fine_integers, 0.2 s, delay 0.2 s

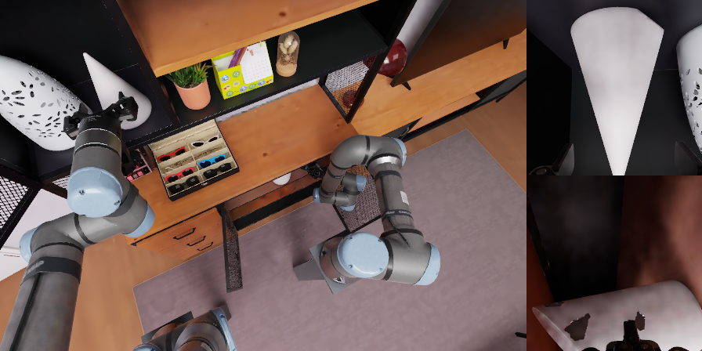R 474 -474 -610, 75 60 -28, -30 -6 -95, 0. L 581 139 152, 95 -7 -31, 8 100 0, 87. Camera 53 -28 644, 35 -17 -92, -44 -90 0
47421,-47365,-60965,-16382,9296,-5175,28,58101,13884,15198,691,18823,-570,8724

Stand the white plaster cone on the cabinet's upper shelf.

47416,-47366,-60955,-16382,9301,-5182,49,61381,13382,14065,685,18820,-573,8760
